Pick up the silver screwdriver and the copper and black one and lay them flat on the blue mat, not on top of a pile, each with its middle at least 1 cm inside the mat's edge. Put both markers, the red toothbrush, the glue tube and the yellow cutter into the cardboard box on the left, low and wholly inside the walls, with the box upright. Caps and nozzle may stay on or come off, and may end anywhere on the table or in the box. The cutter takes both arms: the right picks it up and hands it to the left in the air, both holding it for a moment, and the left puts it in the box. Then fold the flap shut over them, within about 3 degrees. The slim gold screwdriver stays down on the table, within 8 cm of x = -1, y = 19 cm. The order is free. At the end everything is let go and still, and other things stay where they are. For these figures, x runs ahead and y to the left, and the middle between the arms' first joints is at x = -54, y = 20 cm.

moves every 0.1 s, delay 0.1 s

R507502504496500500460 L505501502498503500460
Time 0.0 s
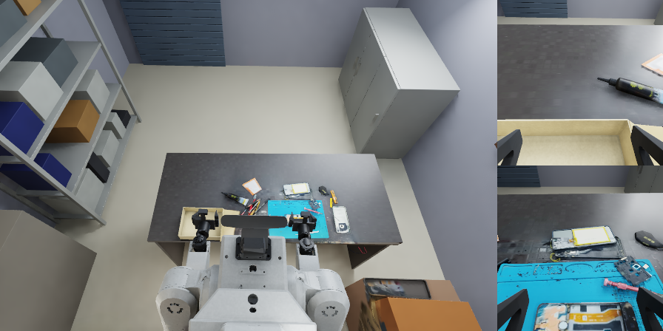C555 R570819398504536593600500495089e558808240 L447821402504538593600499496089e447808244

R514504508493501500460 L510502503496507500460
R525504515488502500460 L516502507493512501460
R531504520485502500469 L518502509491514501469
R522500516491501499485 L512499508495510501485
R522500517491501499500 L512499509495510501495
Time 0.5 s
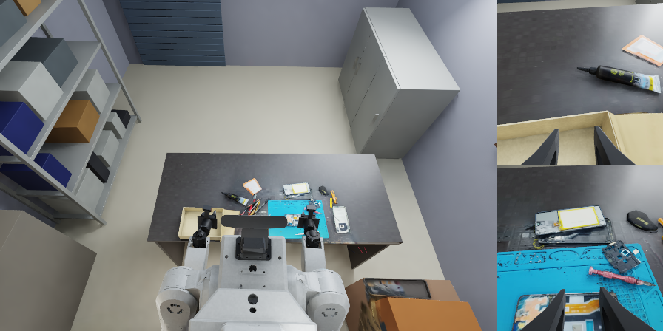C555 R579821402506552585600500493025e562811249 L453823404517547587598499482026e439810249

R525508515485501500500 L517504507492513502500
R523505514489502500500 L515503506493510501500
R527497520492502499500 L510498510495510503500
R527504517486502501500e648465534 L515502509492513503500
R527509513485500500500e651460532 L515503507494511502500
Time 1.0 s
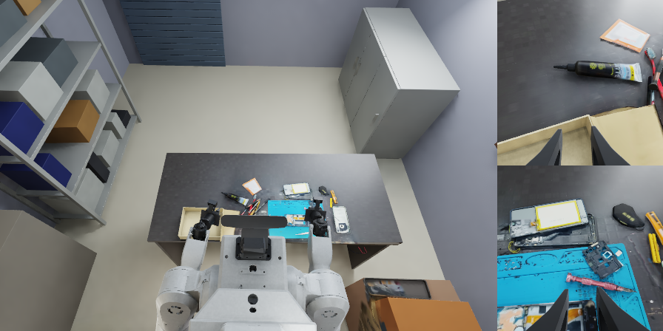C555 R585822408506564577600503491023e571814262 L461825407530558576593499464024e428811259

R546512517478502498500e661448550 L509498511496509503500
R554514522473503499500e669434567 L513502509493512504500e465497535
R550514520473502499500e657430566 L516503506494511503500e469496530
R562516522468503498500e659416579 L510498511495510505500
R574517524464505498500e658403590 L513502511493511507500
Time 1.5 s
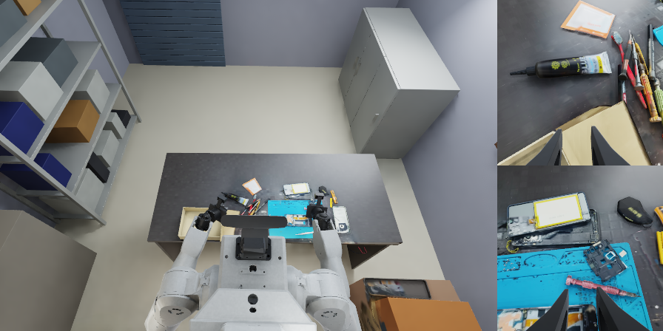C555 R588824412502570571599505492023e597809268 L469826410539567563585499447024e414810275

R571515520467505497500e644403583 L515502507494509503500
R569511516470505496500e631404574 L500499508497504504500e442472538
R569509512472506495500e617406567 L493501507498503504500e456477529
R578510515469507495500e602410572 L506502509495507506500e447464555
R574507512472507495500e590414563 L507500508496506504500
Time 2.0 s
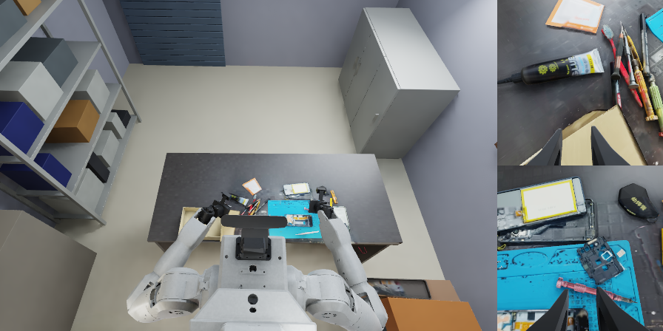C555 R592828416498581559600507493023e620798281 L474827411542573554580499439024e394802291

R581505517470508495500e580413569 L517501511493509506500e458459570
R574501515476507495500e568420559 L508497513496506506500e465464558
R567497514481507495500e556428549 L503497512497504505500e472468548
R570496518479507496500e546431552 L512500515493507508500e474457570
R571497522478507498500e543421562 L522501518491509511500e480444594
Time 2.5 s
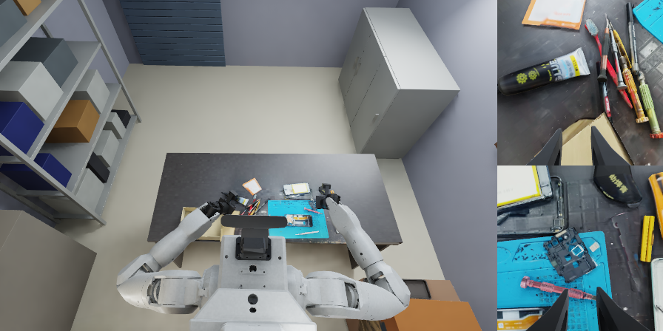C555 R604833419500593538599504490023e638781296 L481829412542579544574499432024e383792309

R561496521482506498500e535427555 L521500519492508510500e484444590
R554509518483506499500e526440550 L530502521489510513500e493432610
R554519517485506499500e518450545 L537504525486512517500e504416631
R553519515488506498500e515456539 L532505525486511518500e507412629
R547513513491506498500e514460532 L536506529485512521500e520403640
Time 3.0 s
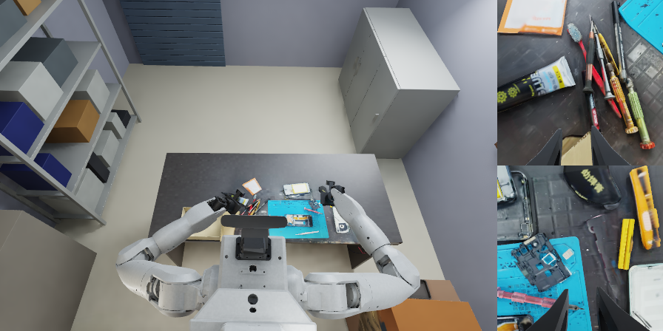C555 R611837422500597524599503488023e646768308 L488830414541583537569498427024e381784326

R540506511494505498500e513464525 L538507531484513523500e531393648
R533500511496505498500e511467520 L538508533483513525500e540384652
R527495510499504498500e510472515 L534507532485512525500e542386643
R521492509500503499500e508476511 L527511532486511525500e543392633
R515491508 L519514532488510524500e542398621
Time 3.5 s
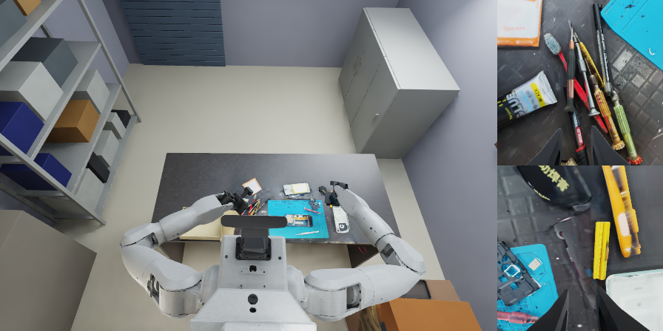C555 R618842423501599515599502485023e649758315 L497832415540588528564495423024e384776342

R511491508502502499500 L511517532490508524500e540405609
R507494505 L505517532491507523500e538412597
R506498502e504487504 L501516532493506521500e536421585
R505500500e505485505 L497515531495504519500e533430573
R506495503 L495514530496503516500e530440561
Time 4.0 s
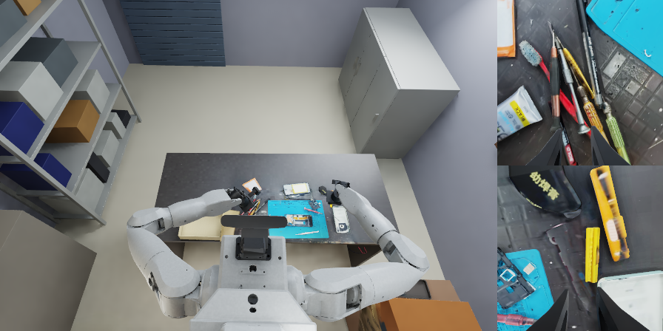C555 R620842423501599515599501485023e650754317 L503836416533593518559495419024e390765358

R508489509503501499500 L494512527497502514500e527452549
R505497503 L495508525499501511500e521462537
R501507494e502491504 L497502520500501507500e515474525
R499508494e502492504 L502495514e509486513
R499498501 L504494506
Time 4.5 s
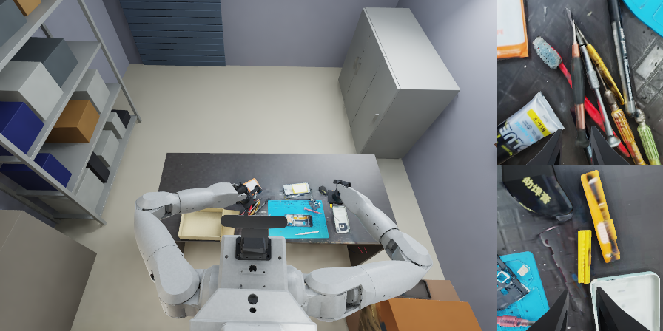C555 R622842424502599516599500484023e652751318 L501841423519597516557502418024e397753371

R502491508 L503499499
R502499501 L502501497
R500505496 L503500497
R499506495 L502500498
L502500498
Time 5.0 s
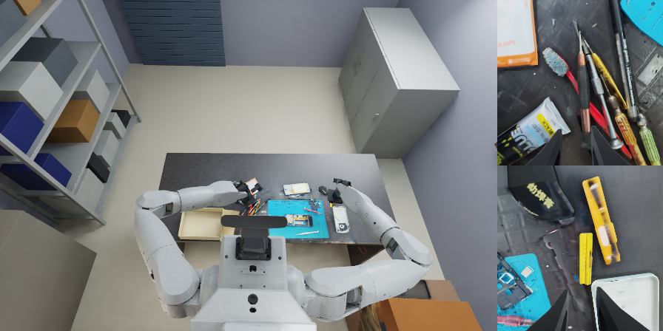C555 R622840425502599517599501484023e652750319 L502840424520597516557502418024e398752372

hold
hold
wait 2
L505501502498497502495
L510503503497495505495
L512510503497497504500
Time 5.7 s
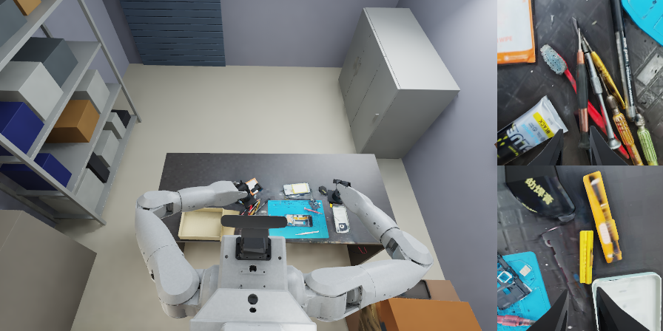C555 R622840425502599517599501484023e652750319 L502841424518597514560501420020e399753373

L513514502498499502500
L505514504
L500515501
L499512500
L499509501
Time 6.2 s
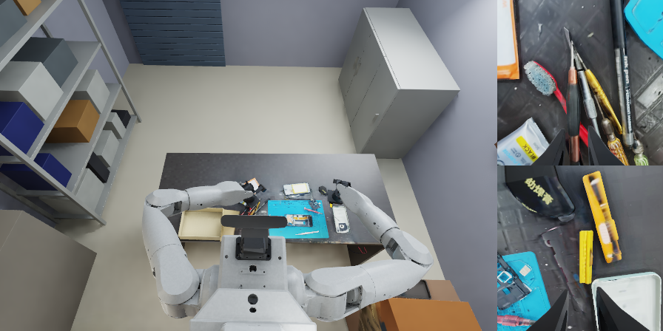C555 R622840425502599517599501484023e652750319 L506846424515598512562500421019e406754375

L500506501
L501504501
L502503500
L501502500
L500501500500500500481
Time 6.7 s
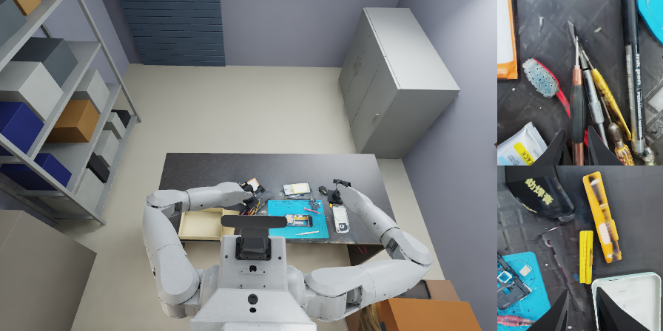C555 R622840425502599517599501484023e652750319 L505849424514598512562500422019e406755375

L500500501501500500481
L500500501501500500490
L500500500500501500490
L500500500500501500490
L500490500
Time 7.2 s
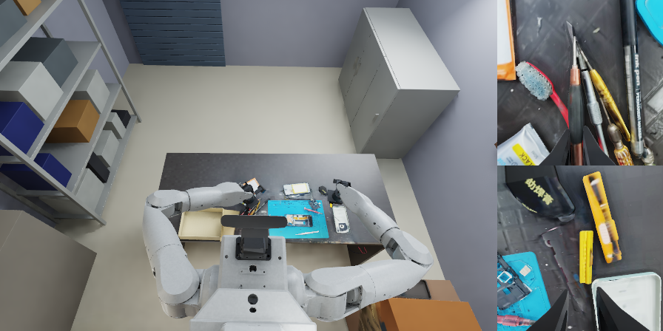C555 R622840425502599517599501484023e652750319 L506849424515598512562500421011e406755375

L500480500
L501467500
L500459504
L498470507
L498485507
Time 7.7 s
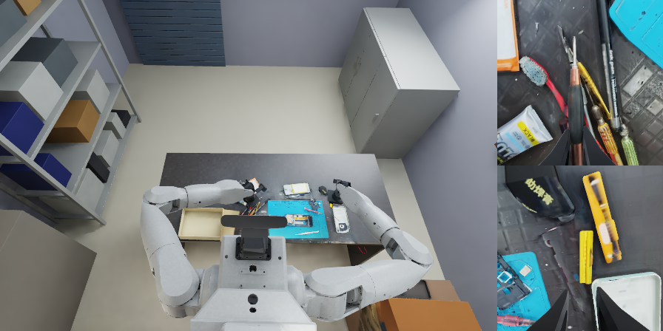C555 R622840425502599517599501484023e652750319 L507839423515598511561499421011e405750377

L499498501
L498504496
L499501499
hold
hold
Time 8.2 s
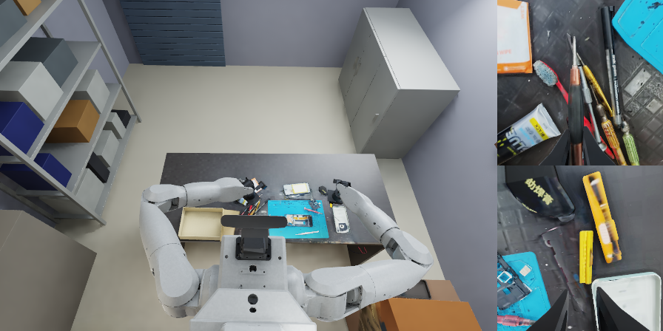C555 R622840425502599517599501484023e652750319 L507837424515598512561500421011e404748378

hold
L511500490501497500490
L522500480501494499490
L527501474499494497490
L529502471499495498490
L530501473501494498490
L534499472501494497490
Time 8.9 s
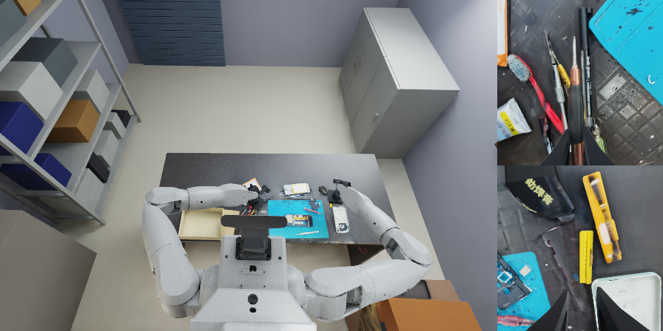C555 R622840425502599517599501484023e652750319 L513837417513598516570502428011e407752377

L526499479500497498490
L525500478500496498490
L527499478502494498490
L532498472501493498490
L527500476500497498490
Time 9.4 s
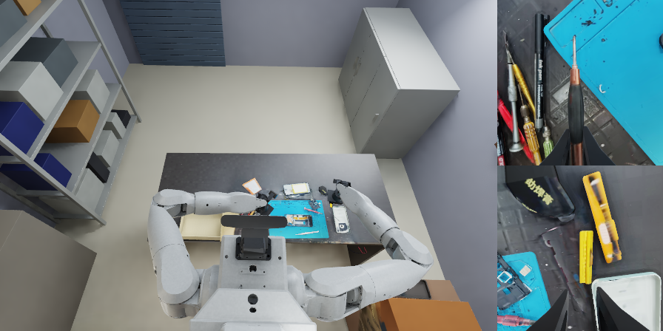C555 R622840425502599517599501484023e652750319 L524836407514597521577503437011e414757378

L528502476500497498490
L527505478501494498490
L530502478502493499490
L529508487503497498490
L522519494503500499490
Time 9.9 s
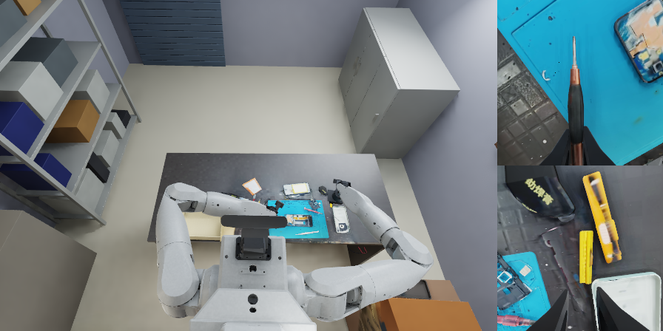C555 R622840425502599517599501484023e652750319 L535841394513597522583501445011e425753383

L508523496
L495525494498498502490e498525488
L499515497e497523488
L502508502
L499508502
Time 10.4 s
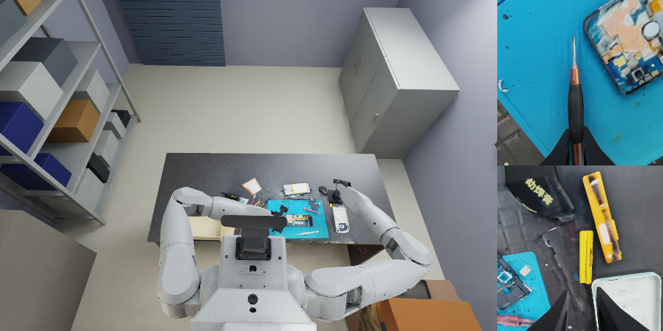C555 R622840425502599517599501484023e652750319 L540848392515596523583501445011e430760381

L499504501500500500514e497508495
L500502501500500500509e498507495
L500502499499499500508
hold
hold
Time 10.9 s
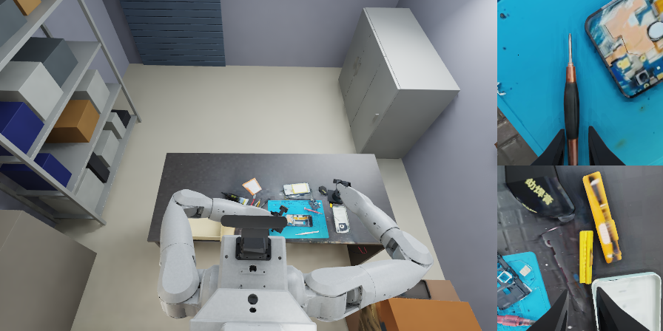C555 R622840425502599517599501484023e652750319 L540849392515596523583500445020e429762380

L500499503
L500488501
L500476501
L502462504
L505454505
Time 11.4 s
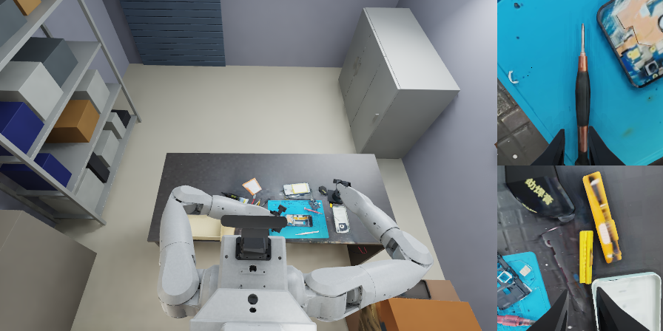C555 R622840425502599517599501484023e652750319 L538846392513597522584501446020e429756383

L503470502
L501489499
L498502498
L497504496
L499502498
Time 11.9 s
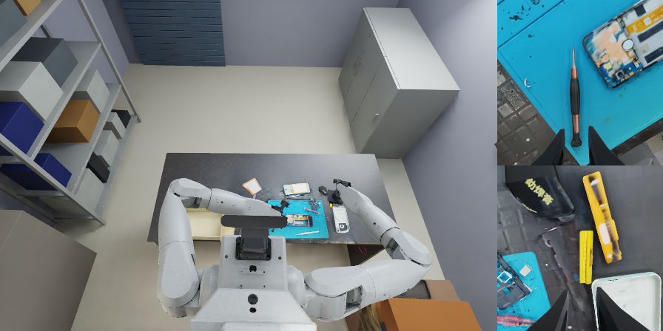C555 R622840425502599517599501484023e652750319 L540835393516596522583499444020e429748386

hold
hold
L492500508498500499494
L485500515496501498494
L475499526495501498500e468515485
L471497533496500499500e465521480
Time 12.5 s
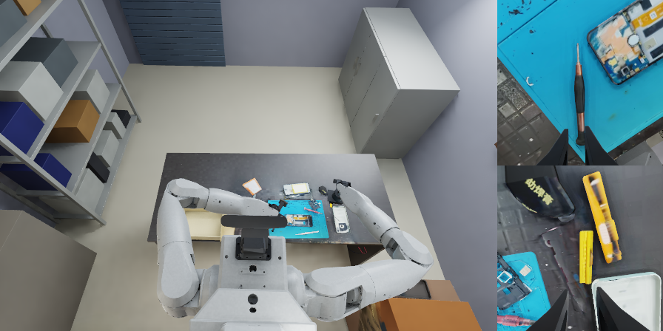C555 R622840425502599517599501484023e652750319 L537835395518597518582495443014e425748385

L470500531494499498500e467521479
L466508523493500499500
L469505524494501498500
L473498529495501498500e481503490
L483495523e489506492
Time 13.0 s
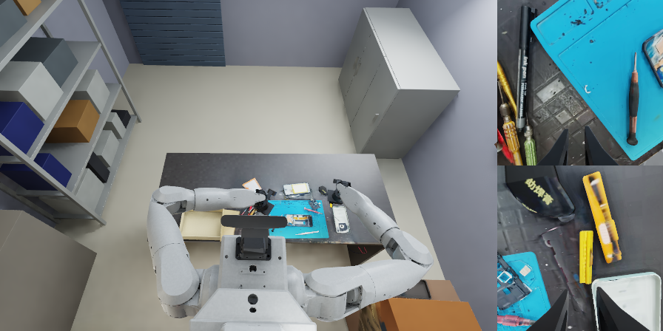C555 R622840425502599517599501484023e652750319 L524835409521597508581487442014e412753379

L483498521497500498500
L480504513494503498500
L479502519495501499500
L480499521497500500500
L489496516
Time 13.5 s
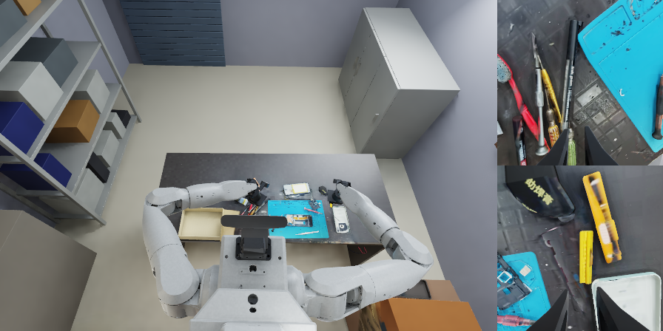C555 R622840425502599517599501484023e652750319 L515835419524597500579480442014e407753377

L496501508
L498508503
L498511502499501499500
L498510501
L499508501
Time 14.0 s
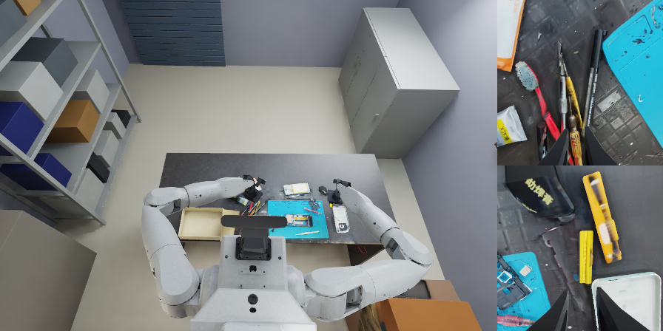C555 R622840425502599517599501484023e652750319 L512837423525597500579479442014e406753376

L499507501
L499507502
L499508501498500500500
L501505500
L503502499
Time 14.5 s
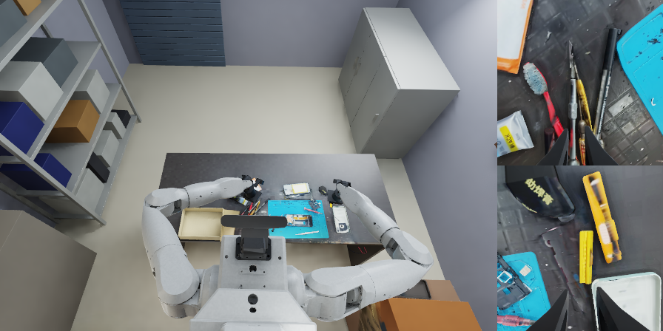C555 R622840425502599517599501484023e652750319 L510840425525597499579479443014e406754376

L504500498
L503500498
L503500498
L502500499
hold
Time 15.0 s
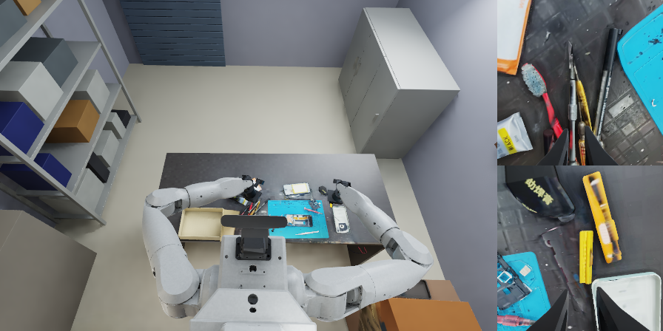C555 R622840425502599517599501484023e652750319 L511840425525597498579479443014e407755376

hold
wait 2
L500511499
L500523497500501500500
L499525497
L500519496
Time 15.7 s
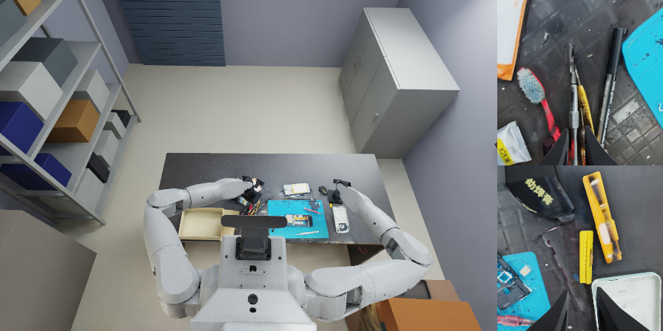C555 R622840425502599517599501484023e652750319 L511845424525597498579479442014e408756375

L501509500
L502505503
L501503503
L501503502
L501502501
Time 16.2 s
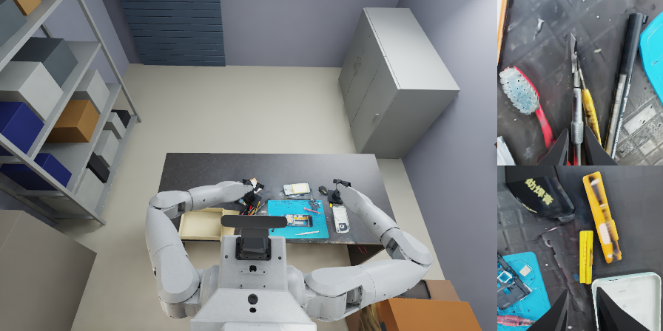C555 R622840425502599517599501484023e652750319 L511850423525597497578478442014e409759375

hold
hold
hold
L500500501501500500486
L500500501501500500486
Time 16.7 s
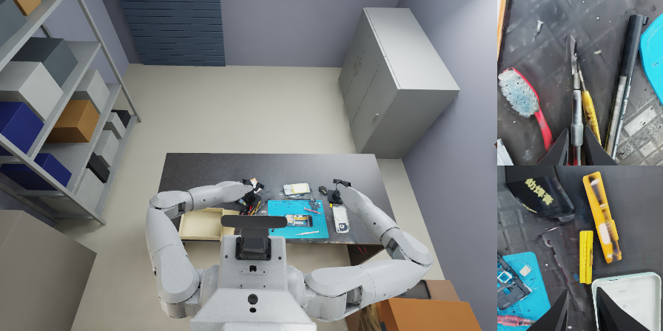C555 R622840425502599517599501484023e652750319 L511851423525597497578478442011e409759375

L500500500500500500492
L500500500500500500492
L500500500500500500492
L500490500
L500479500
L500467500
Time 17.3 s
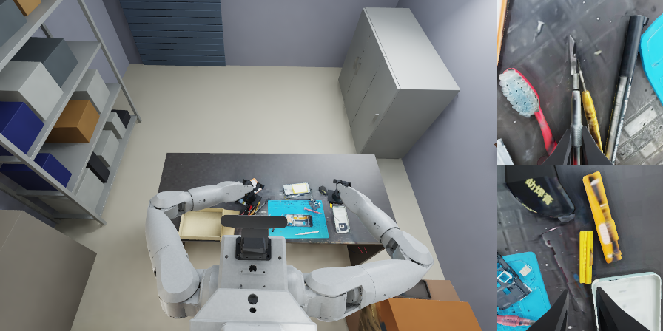C555 R622840425502599517599501484023e652750319 L511850423525597497578479442009e409758375

L499459504
L497472507
L497488504
L498499499
L498503497
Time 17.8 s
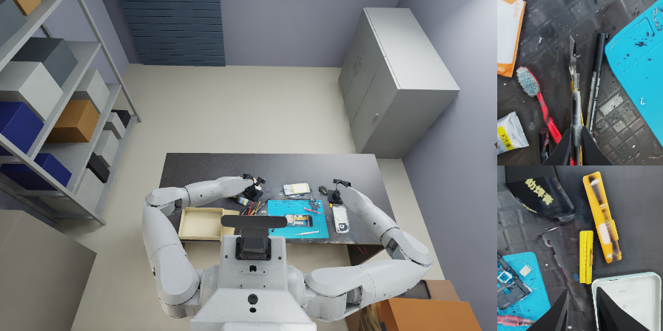C555 R622840425502599517599501484023e652750319 L512837424526597498578478442009e407754376

L499500498
hold
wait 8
L512500498502505501492
L524499496504510502492
L536498494505514502492
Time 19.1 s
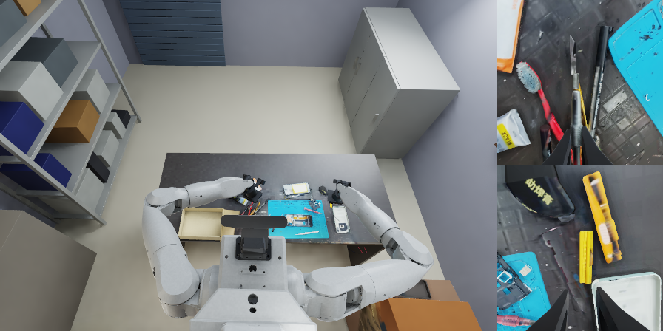C555 R622840425502599517599501484023e652750319 L512839424523597499577481439009e408753377

L547496490505516501492
L534497494504511501492
L530497497504511502492
L532497498505513502492
L524496503506510502492
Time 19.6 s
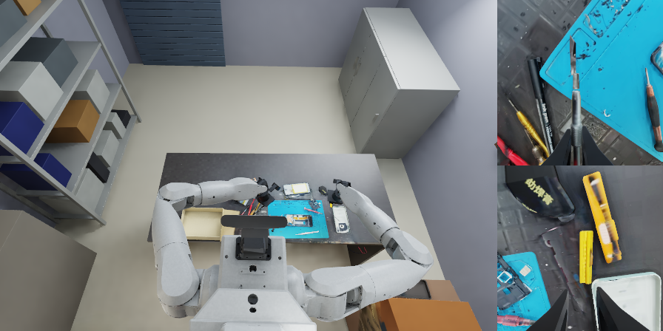C555 R622840425502599517599501484023e652750319 L528839419520598500562487422009e420751383

L534493497504511499492
L537496494505514500492
L526499498505510501492
L532502494504510500492
L535508494505513500492
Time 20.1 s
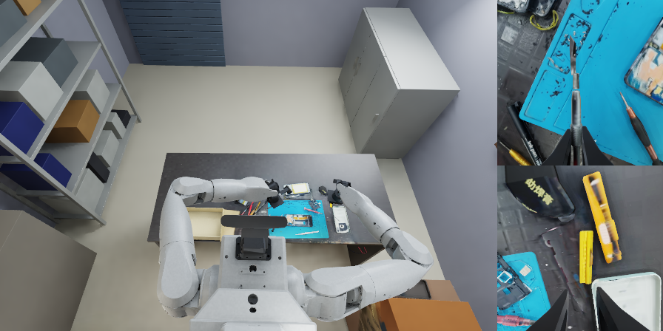C555 R622840425502599517599501484023e652750319 L541837417520598504545495411009e433747387

L523508499505509501492
L517516495501504500492e515517496
L510526497500502499492e510527491
L501532499
L497528493
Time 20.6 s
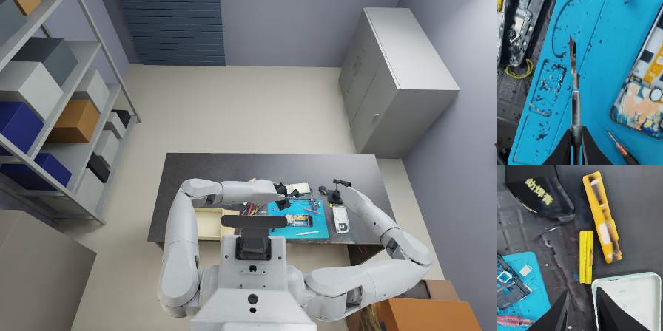C555 R622840425502599517599501484023e652750319 L550843418521597508535500406009e441750387

L502513496
L505503502e501514494
L505501503501500499514e500513494
L502504497499500499509
L498507494498500501507
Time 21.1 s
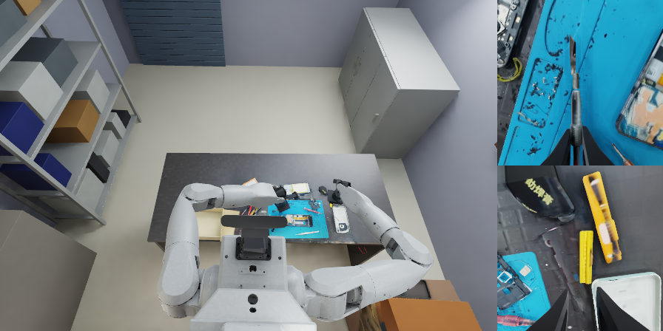C555 R622840425502599517599501484023e652750319 L551848417521597508535500406014e442756385

L499504498
hold
hold
L500489500
L500477500
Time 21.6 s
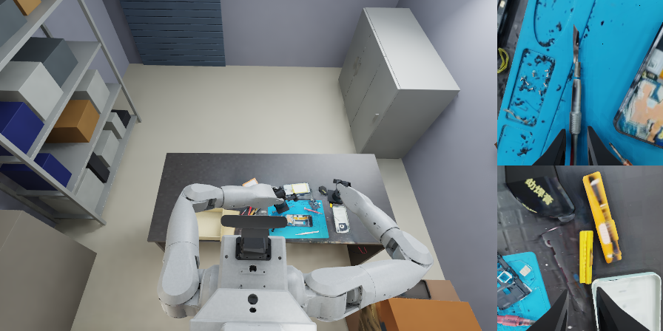C555 R622840425502599517599501484023e652750319 L550850416520598506535499406018e442755385

L502462502
L501454507
L499469507
L499487506
L497502499
